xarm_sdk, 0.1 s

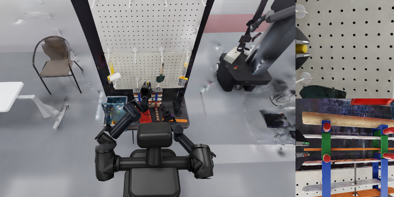R 555 -96 194, 93 37 0, 0 0 100, 13. L 603 26 446, 99 -11 -2, -11 -99 -1, 16. Camera -156 18 1342, 57 1 -82, 0 -100 -1
right.set_servo_cartesian([555.5, -96.3, 193.8, 90.2, 0.0, 111.5])
right.set_gripper_position(100)
left.set_servo_cartesian([602.6, 26.2, 445.9, -156.5, -88.9, -30.0])
left.set_gripper_position(124)

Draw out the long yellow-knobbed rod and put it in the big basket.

right.set_servo_cartesian([555.5, -96.4, 193.7, 90.1, -0.1, 111.5])
right.set_gripper_position(94)
left.set_servo_cartesian([603.8, 26.3, 501.5, -83.3, -89.8, -103.1])
left.set_gripper_position(0)
